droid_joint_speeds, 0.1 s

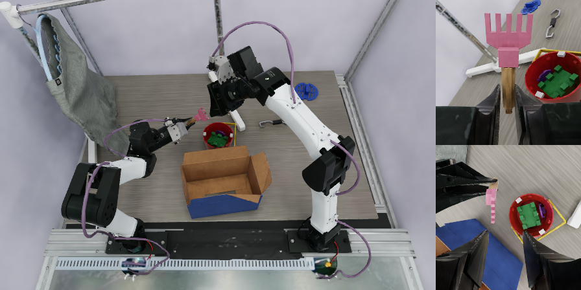R joints 36 113 122 -56 -19 1, 364 27 264, 34 64 -69, 72 -65 -25, 44. L joints -11 86 31 55 45 31, 372 120 183, 56 -83 0, -72 -48 -50, 14. Camera -175 17 950, 51 1 -86, -1 -100 -2

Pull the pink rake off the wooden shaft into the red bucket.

[0.06, -0.08, -0.13, 0.10, 0.04, 0.11, 0.50, 0.00, 0.01, 0.00, 0.01, 0.00, 0.00, 1.00]
